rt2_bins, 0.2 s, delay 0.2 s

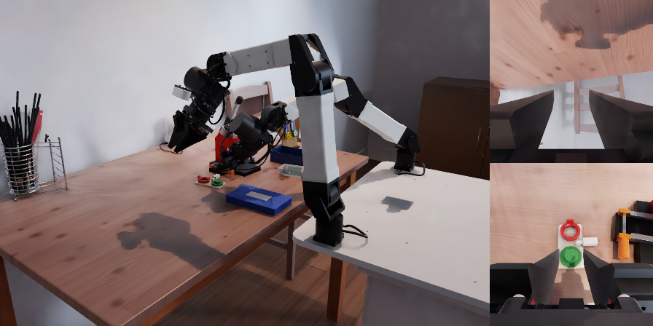R 417 165 63, 74 8 -67, 11 -99 0, 30. L 382 393 194, 27 61 -75, -93 38 -3, 35. Camera -343 1109 502, 55 -77 -33, -81 -58 1

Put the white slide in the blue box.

0 130 128 123 128 128 128 162 128 128 128 128 128 128 149
